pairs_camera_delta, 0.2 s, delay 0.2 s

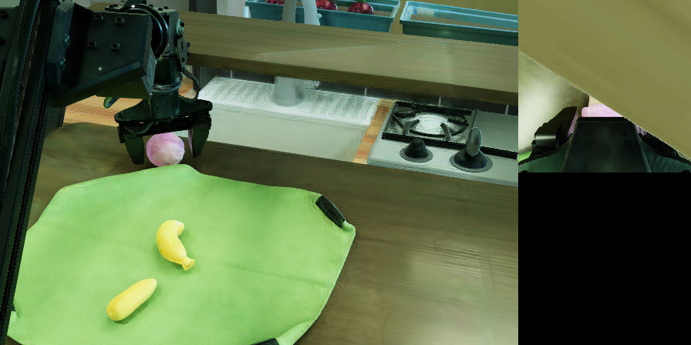R -99 -27 816, -5 67 74, 97 -15 20, 55. Camera 404, 0 -87 -49

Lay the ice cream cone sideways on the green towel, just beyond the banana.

position x=+0 y=+0 z=+0 rotation rx=+0.1 ry=+0.0 rz=+0.0 grip=-39
